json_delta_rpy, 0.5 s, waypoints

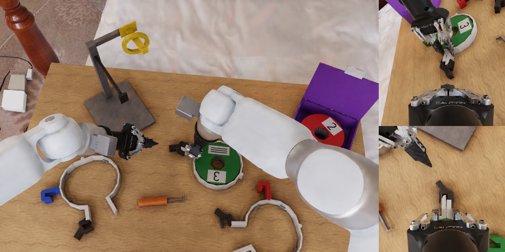R 583 22 119, 7 23 -97, 95 -31 0, 27. L 581 124 145, 39 -59 -71, -86 3 -50, 0. Camera 154 -41 1076, 47 8 -88, 16 -99 0

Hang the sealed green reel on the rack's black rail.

{"right": {"position": {"x": 0.7, "y": 1.6, "z": -6.0}, "rotation": {"roll": 0.0, "pitch": -0.5, "yaw": -0.1}, "grip": 0.22}}
